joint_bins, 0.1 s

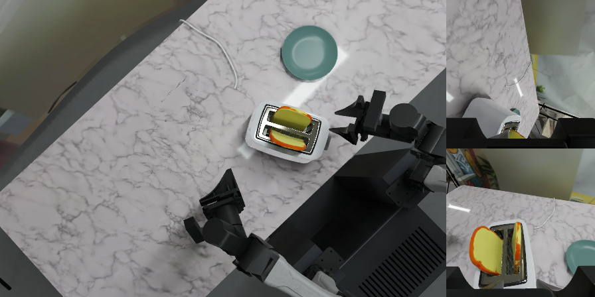R joints 13 65 62 -26 -14 0, 326 -106 247, 78 43 -45, 42 -90 -12, 46. L joints 12 88 84 -36 29 -69, 418 194 273, 76 -33 -56, 52 -21 83, 32. Camera 433 193 1320, 5 -3 -100, -70 -72 -1

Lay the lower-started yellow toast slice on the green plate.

127 138 135 128 123 130 137 128 128 128 128 128 128 111
